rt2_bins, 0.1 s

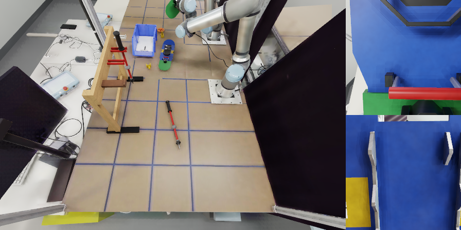R 348 -337 399, -20 92 32, 69 -10 71, 69. L 418 -252 339, 29 -87 -39, -69 10 -72, 30. Camera 453 1085 914, -2 -47 -88, -100 -1 3

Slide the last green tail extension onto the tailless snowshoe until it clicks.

0 128 128 128 128 128 128 168 128 128 128 128 128 128 242
